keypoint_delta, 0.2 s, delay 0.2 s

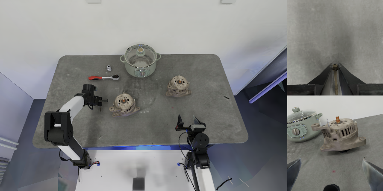R 260 825 340, -12 17 98, 97 25 8, 88. L -286 941 489, 14 92 37, 99 -13 -5, 9. Camera 979, 1 86 50, 100 -1 0

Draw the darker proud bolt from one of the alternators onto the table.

R500500500 L503518504493501497510499496
